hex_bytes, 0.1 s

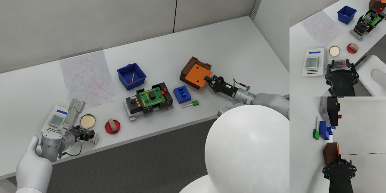R 267 1052 755, -84 0 54, 0 -100 0, 2. L -238 1050 509, 22 76 61, 94 0 -34, 54. Camera 1119, 0 84 54, 100 0 0

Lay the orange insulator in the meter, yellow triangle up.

81A8897EE806807806FFF82C8047C78067F97FE367
